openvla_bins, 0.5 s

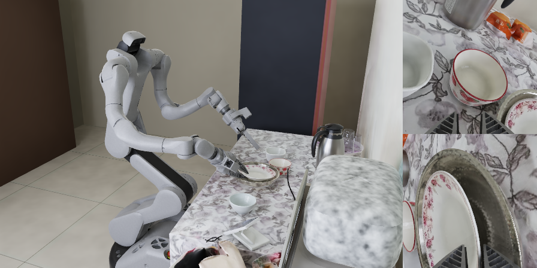R 205 192 1802, 65 43 62, -51 86 -6, 15. L 292 66 1994, 63 76 -17, -14 -10 -98, 22. Base. Camera 865, 0 -94 -34

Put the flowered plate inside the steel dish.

109 119 108 127 129 129 38 142 137 124 153 108 99 85 128 128 128
